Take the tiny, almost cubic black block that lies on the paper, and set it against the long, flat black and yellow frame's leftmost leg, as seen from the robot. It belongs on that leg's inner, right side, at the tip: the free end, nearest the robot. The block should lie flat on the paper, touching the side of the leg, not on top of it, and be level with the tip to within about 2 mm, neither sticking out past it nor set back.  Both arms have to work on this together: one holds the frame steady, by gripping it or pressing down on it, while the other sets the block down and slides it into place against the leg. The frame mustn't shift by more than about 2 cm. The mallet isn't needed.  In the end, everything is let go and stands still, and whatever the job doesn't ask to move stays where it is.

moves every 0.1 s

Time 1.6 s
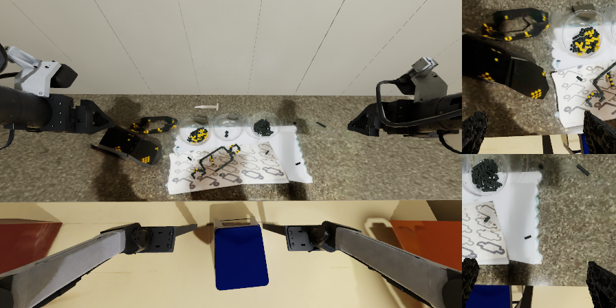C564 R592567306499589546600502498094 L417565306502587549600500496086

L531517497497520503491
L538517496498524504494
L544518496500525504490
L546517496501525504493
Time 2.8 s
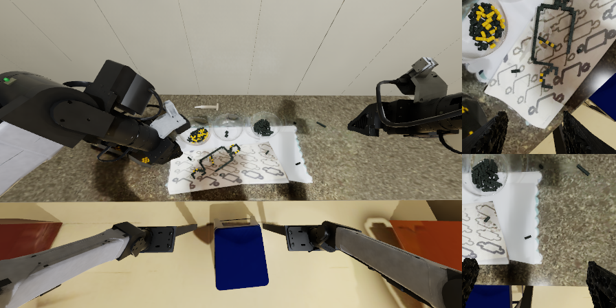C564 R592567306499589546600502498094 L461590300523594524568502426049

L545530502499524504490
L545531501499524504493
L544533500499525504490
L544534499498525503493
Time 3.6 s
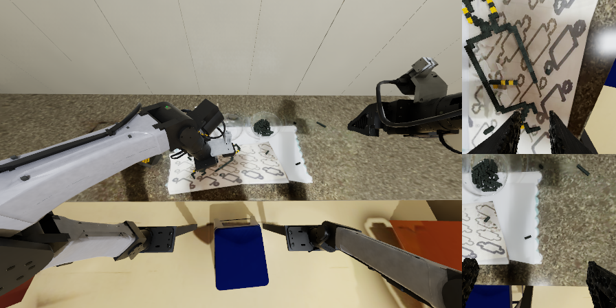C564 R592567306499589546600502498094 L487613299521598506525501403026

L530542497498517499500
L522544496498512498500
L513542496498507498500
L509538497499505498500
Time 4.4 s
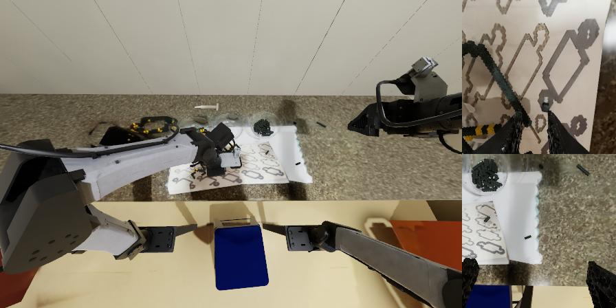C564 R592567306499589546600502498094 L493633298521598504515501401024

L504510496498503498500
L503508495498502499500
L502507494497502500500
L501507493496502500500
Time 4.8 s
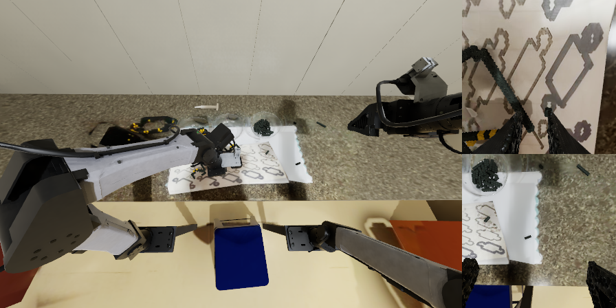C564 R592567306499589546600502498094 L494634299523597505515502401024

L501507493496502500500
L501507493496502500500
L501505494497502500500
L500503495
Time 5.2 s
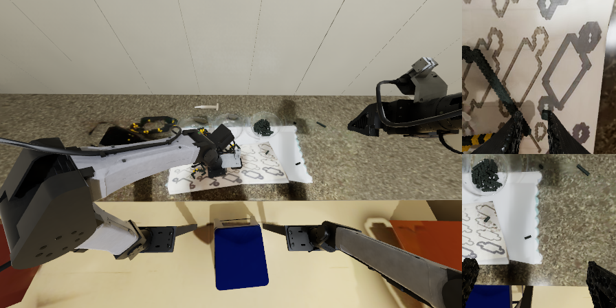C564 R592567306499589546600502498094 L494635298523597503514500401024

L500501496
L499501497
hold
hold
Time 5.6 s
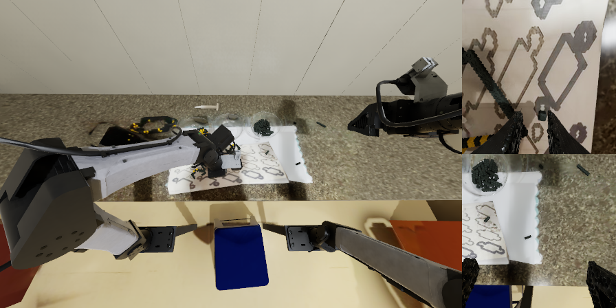C564 R592567306499589546600502498094 L494636297523597502513499401024

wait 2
L500502498
L501503496
L502506496500499500500
L503507498
L503508501501497499500
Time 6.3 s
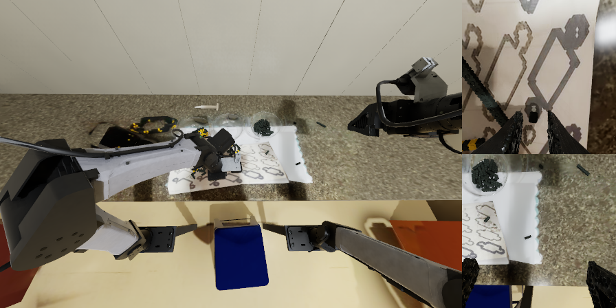C564 R592567306499589546600502498094 L494638295522598501511498401024

L503507502501496499500
L503506503501496499500
L503506504501495499500
L503505505501495499500
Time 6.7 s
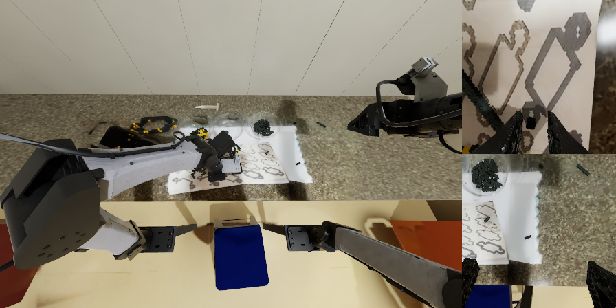C564 R592567306499589546600502498094 L494640295522597501512498401024

L502505504501496500500
L502503504501496500500
L502502504501496500500
L501502504501496500500
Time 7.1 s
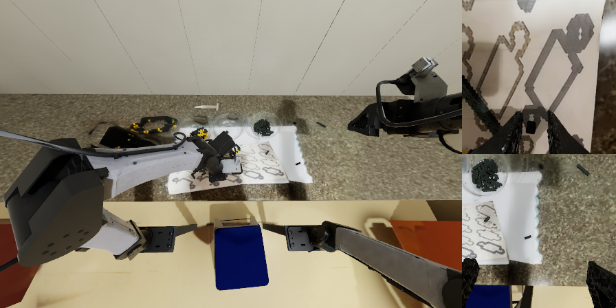C564 R592567306499589546600502498094 L494640295522597501512498401024

L501502504501496500500
L500502504501496500500
L500501503501497500500
L499501503
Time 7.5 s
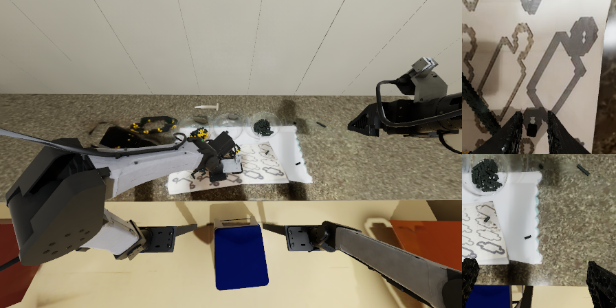C564 R592567306499589546600502498094 L495641295523597501514498401024

L499501502
L499501502
L499500501
L499500501
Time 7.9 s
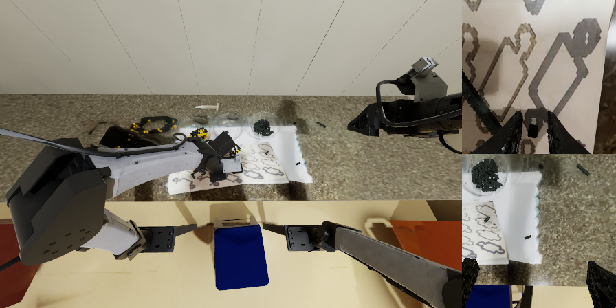C564 R592567306499589546600502498094 L495641295523597502515498401024

hold
L499500500500505500500
L499500500500509500500
L499500500500513500500
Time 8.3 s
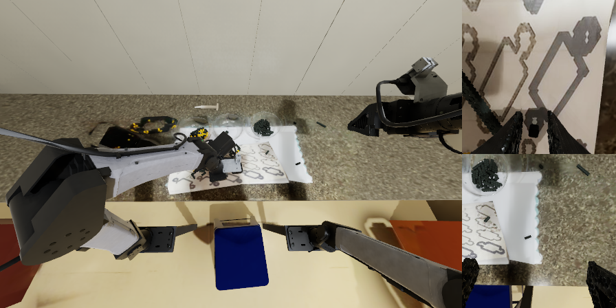C564 R592567306499589546600502498094 L495641296523597502513499401024

L500500499500516500500
L501499498499518500500
L501499499499519500500
L502498499498515499500
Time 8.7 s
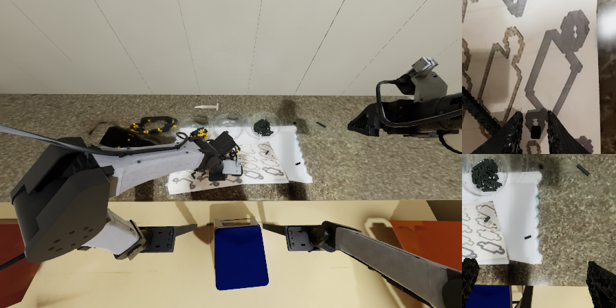C564 R592567306499589546600502498094 L495641296523597501499501400024

L500498499498510499500
L500498499497507499500
L500498499497505500500
L499498499497504500500
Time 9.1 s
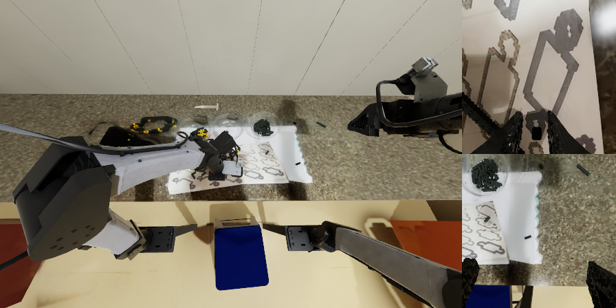C564 R592567306499589546600502498094 L495641296523597500494501400024

L499498499497503500500
L499498499498502500500
L499498498
L499499498
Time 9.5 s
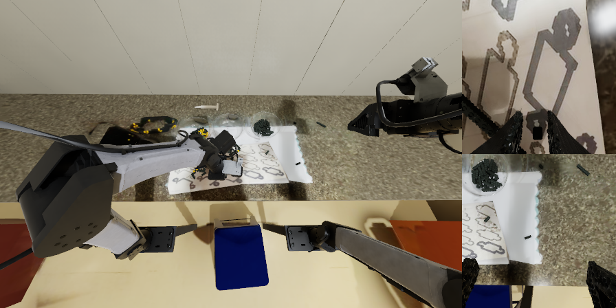C564 R592567306499589546600502498094 L495641296523597498492500400024

L499499498
hold
hold
hold
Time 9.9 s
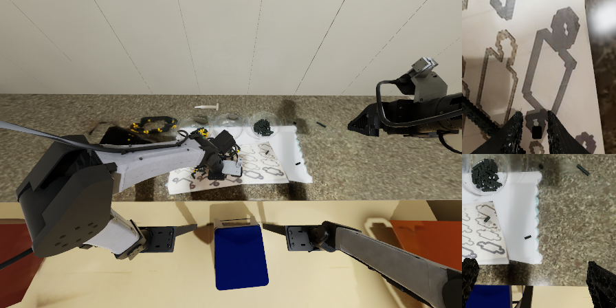C564 R592567306499589546600502498094 L495641296523597498491500400024

hold
hold
hold
hold
L500499500
L500499500
L499500500
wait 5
L499500501500500499493
L499500501500500500493
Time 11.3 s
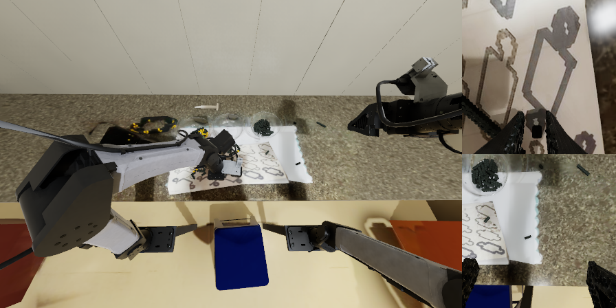C564 R592567306499589546600502498094 L495641295523597497492499400020

L499500500500500500485
L500500499500501500489
hold
hold
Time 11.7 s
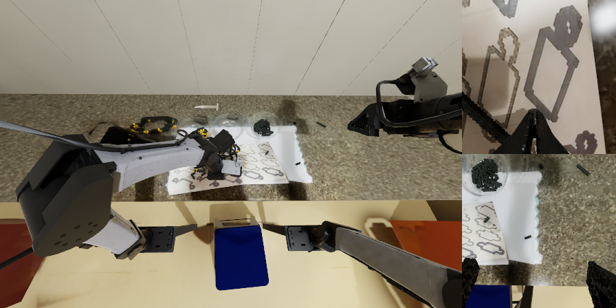C564 R592567306499589546600502498094 L494641296523597497492499400006

hold
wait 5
L500496500500496500500
L499492500500492500500
R495502501499499500490 L494480500500484500500
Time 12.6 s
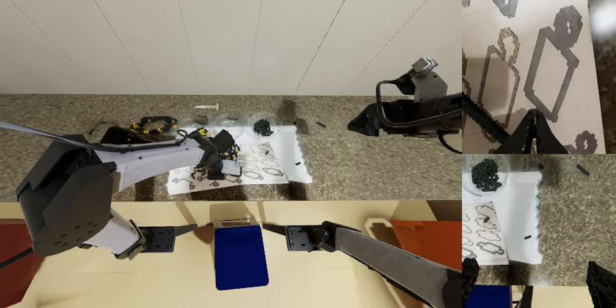C564 R592567306499589546600502498092 L494641295523597497494498400006

R491504502498498499490 L489469501501477500500
R478511505496495499485 L474461503501473500500
R468518508494493498490 L458460505502470500500
R456527512492492497485 L442472506501468502500
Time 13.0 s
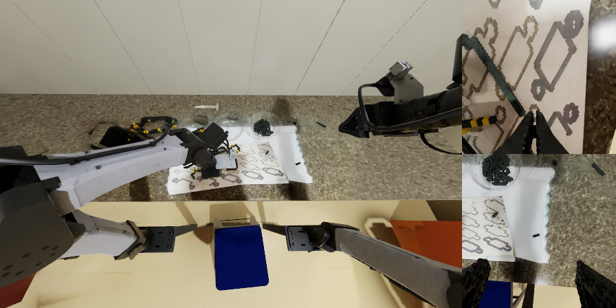C564 R583570307495591542600502507073 L488630296526597503515499401006

R451531516492492496490 L436484505500468503500
R448533519493493495485 L445502503500470503500
R448533521494494495489 L455514503500470503500
R448533522494495495484 L473521504501473502500
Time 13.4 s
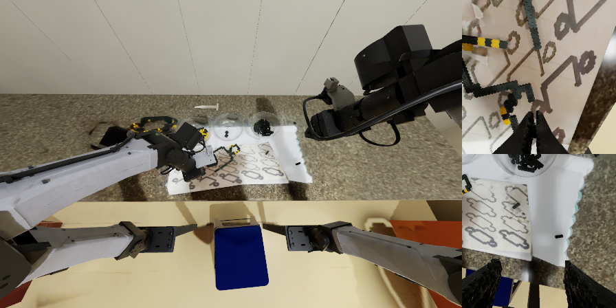C564 R564581310493595531598500521053 L470631293521598503542494409006

R448534522494494495490 L487521511504474501500
R448535521494494495485 L498513518508480499500
R447534521495493495490 L502509520509485499500
R446531522497493496485 L502504519508490499500
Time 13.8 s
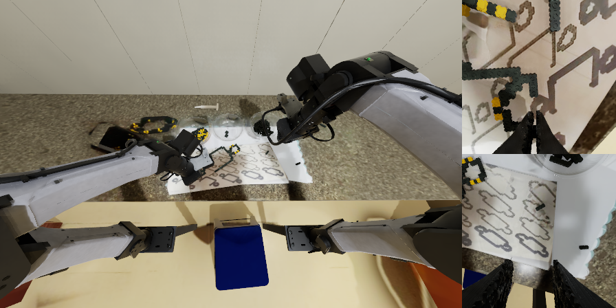C564 R546595315496598518595498532034 L467636293519598506555495417006

R444529524498492497490 L502502517507493500500
R444530523497492497485 L501501514506494500500
R444532522496491497490 L501501513506495500500
R445535520495490497486 L501501512506495500500
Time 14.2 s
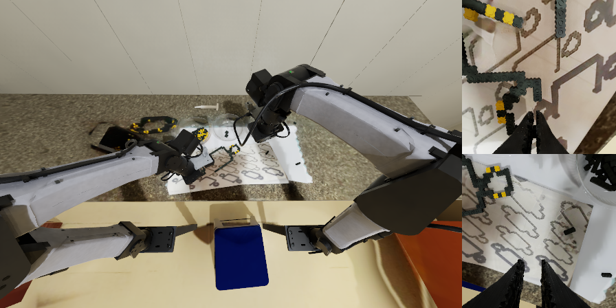C564 R528608321498599511590497542015 L468636294519598508557496418006

R446538517494490497491 L500502512505495501500
R449539514493489497487 L500501510504496501500
R451540510492489497492 L501500507503498500500
R460538505491489497500 L501501504
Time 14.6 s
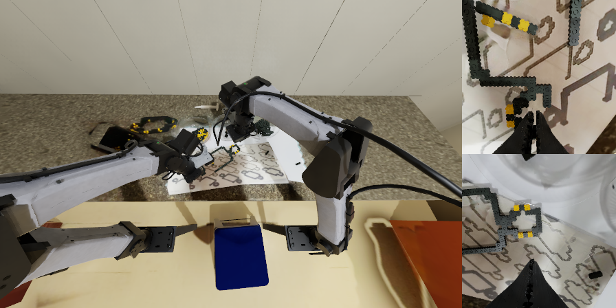C564 R510621329499600508586497551000 L468637297519597513560499420006

R467536499490489496500
R477530494491491496500
R483526491492493496500 L499501498
R491519488492495497500 L499501498
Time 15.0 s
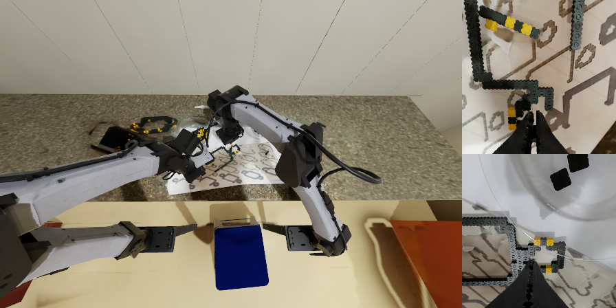C564 R501631331500600504582498557000 L468637297519597513560499420006

R495513489494496497500
R499508489494497498500
R500505489495497498500
R500504490495497498500
R500505490495498498500
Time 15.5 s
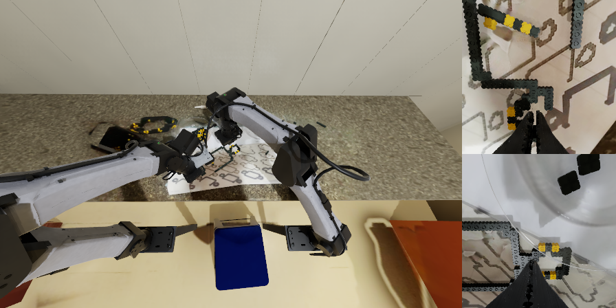C564 R500632331500600503582498557000 L468637297519597513560499420006

R500505490495498498500
R501505489495498497500
R501505490495498497500
R501503492497498498500
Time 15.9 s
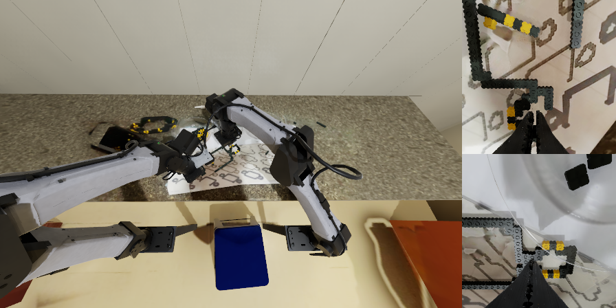C564 R500633330501600500581499558000 L468637297519597513560499420006

R501501495
R501500498
R502500499
R502500499
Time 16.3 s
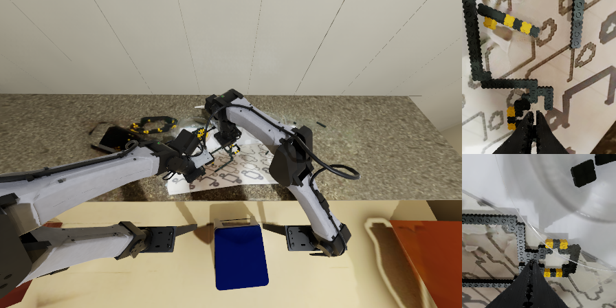C564 R500634329502600499581499559000 L468637297519597513560499420006

hold
hold
R500498501
R499496502
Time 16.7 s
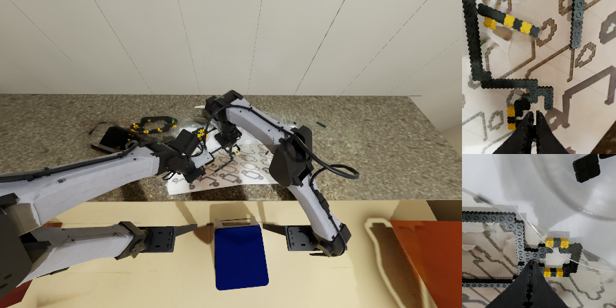C564 R501635328503600498581499559000 L468637297519597513560499420006

R499496502
R499497500 L500501499
R499498498 L500502498
R499502494 L499505497
R495501495503500503500 L499507496
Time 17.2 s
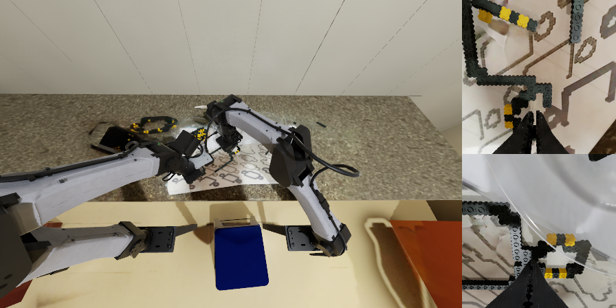C564 R503639325507600493581498559000 L467638295518598512560499420006

R492494500505500505500 L501505499
R488491505507501506500 L503503502
R489495507506501506500 L504502505503500498500
R490496507506501505500 L504503504503500499500
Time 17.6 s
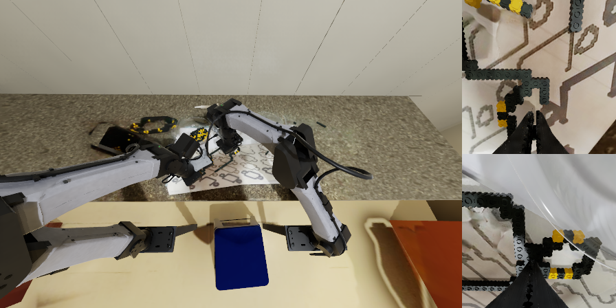C564 R503640324506600494580499560000 L466640294517598511560498420006

R490499507505501505500 L504503504503500499500
R490502507505501504500 L503504504503500499500
R490501506504501504500 L503503505
R491502506504501504500 L502502505
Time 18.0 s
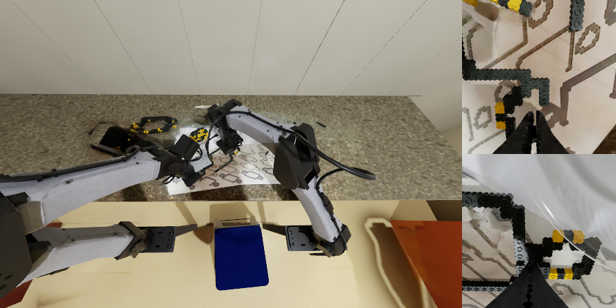C564 R503640324506600495580499560000 L466641294518598511560499420006

R491502506504501504500 L502502505
R491502506504501504500 L502502504
R491502506504501503500 L501502504
R491502506503501503500 L500502504
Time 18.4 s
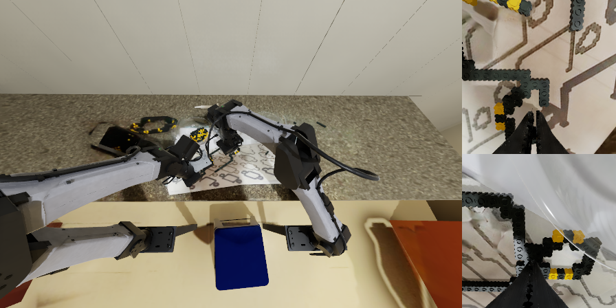C564 R503640324505600495580499560000 L466641294518598512560499420006

R491502506503501503500 L500502503
R491502506503501503500 L501502502
R491502506503501503500 L501501502
R492502505503501503500 L501501502
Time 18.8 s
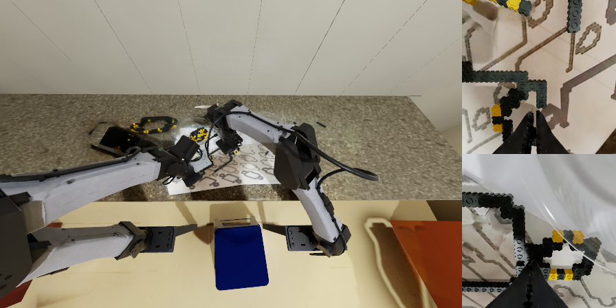C564 R502640324504600496580499560000 L466641294518598512560499420006

R494502504502501502500 L500501502
R496502503 L501501502
R499502501 L500501502
R501502500 L500501502
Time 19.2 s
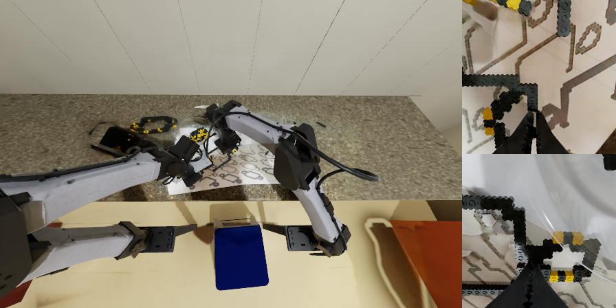C564 R500640325502600499581499559000 L466642294518598512560499420006

R502502499 L500501503
R502502499 L500501502
R502502499 L500501502
R502502499 L501501502
R502502499 L501501502
R502502499 L500501502
R502502499 L500501503
R502502500 L500501503
R502502500 L500501502
R502502499 L500501502
R503502498 L501501502
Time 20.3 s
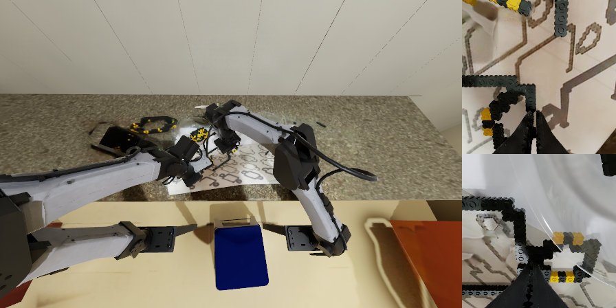C564 R500640326501600499581499559000 L466642294518598512560499420006

R503502498 L500501502
R503502498 L499501503
R503502498 L497501505
R503502498 L496501505
R503502498 L495501506
R502502498 L495501506
R502502498 L495501506
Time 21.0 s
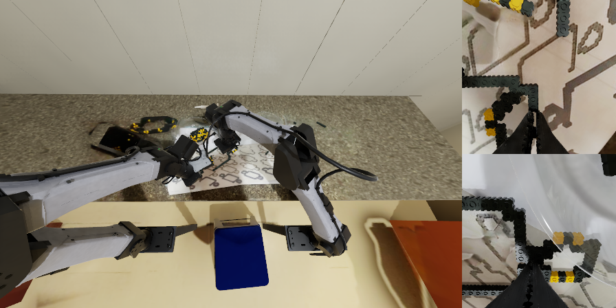C564 R500640326501600499581499559000 L466641294519597512559499419006

R502502498 L496501504
R502501498 L497501504
R502501498 L497501504
R502501498 L497501504
R502501498 L497501503
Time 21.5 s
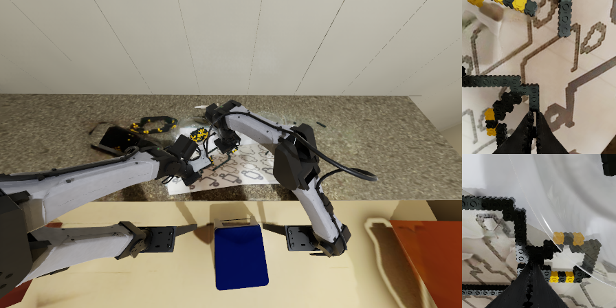C564 R500640326501600499581499559000 L465641295519597513559499419006

R502501498 L498501503
R502501498 L499501502
R502501498
R502501498
R502501498
R502501498
R502501498 L499500500
R502501498 L499499499
R502501498 L498499499
R502501498 L498499498
R502501498 L498499498
R502501498 L498499498
R502501498 L498499498
R502501499 L498499498
R502501498 L498499498
R501501498 L498499498
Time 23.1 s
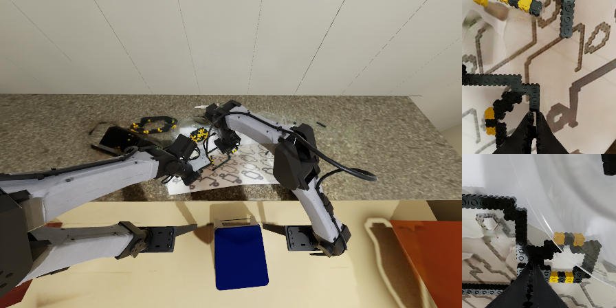C564 R500640326501600499581499559000 L465642295519597513559499420006

R501501498 L498499498
R502501499 L498499498
R502501499 L498499498
R502501499 L499499498
R501501498 L499499498
R501501498
R502501498
R502501499
R502501499 L499499499
R501501499 L498500499
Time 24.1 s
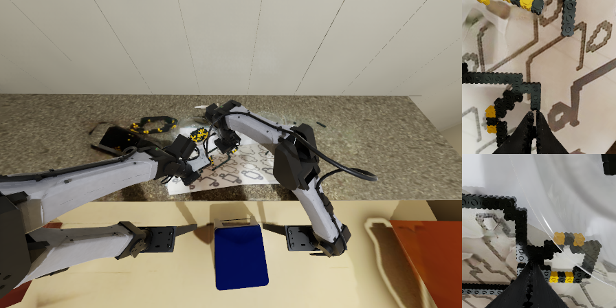C564 R500640326502600499581499559000 L464641295519597514560500420006

R501501499 L497500501
R502501499 L497500502
R502501499 L497501503
R501501499 L497501504
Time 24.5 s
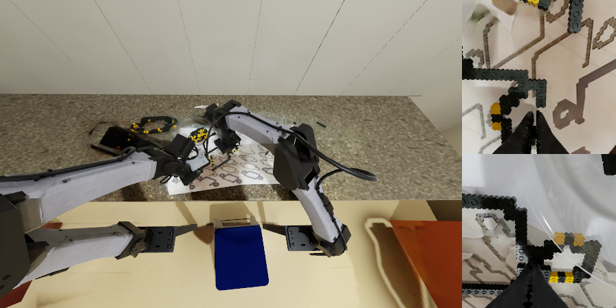C564 R500640326502600499581499559000 L463641296519597514560500420006

R501501498 L499501503
R501501498 L500501502
R502501499
R502501499
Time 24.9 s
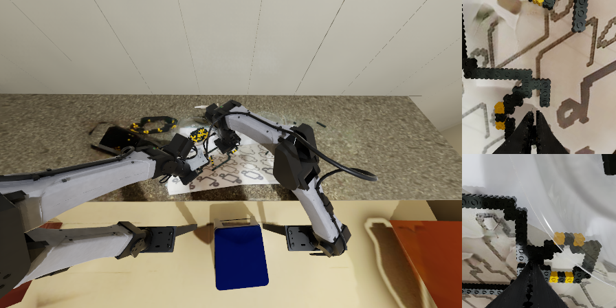C564 R500640326501600499581499559000 L463641296519597515560501420006

R502501499
R502501499
R502501499
R501501499
R501501499
R501501499
R502501499
R502501499
R502501499
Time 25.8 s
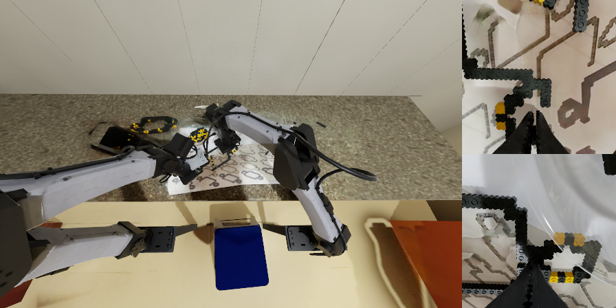C564 R500640325501600499581499559000 L463642297519597514560500420006

R501501499
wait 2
L500500500
R502501499 L499501499
L498501498
R501501499 L497501497
R501501499 L497501497
L497501498
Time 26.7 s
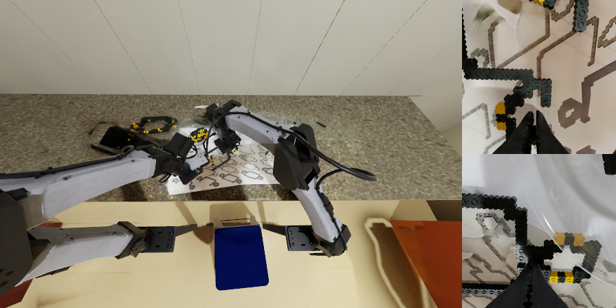C564 R500640325501600499581499559000 L463641297519597514559500420006

L497501497
L497501497
L497502497
L497501497
L498501497
L498501497
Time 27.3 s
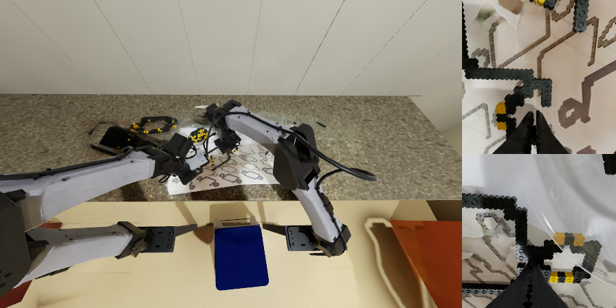C564 R500640325501600499581499559000 L462641297520597514560500420006

L498501497
L498501497
R501501499 L498501497
L498501497
L498501497
L498501497
L498501497
L499501498498499501510
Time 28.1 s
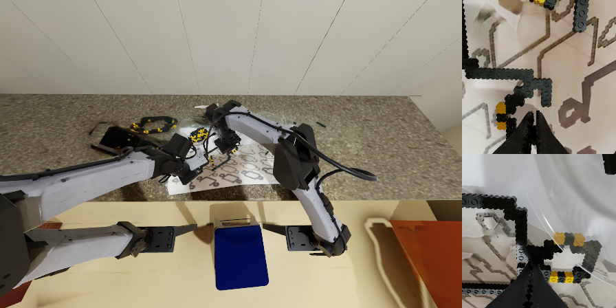C564 R500640325501600499581499559000 L462641297520597515559500420007

L500501498498499501510
L500498499499499501507
L500496501
L500487501
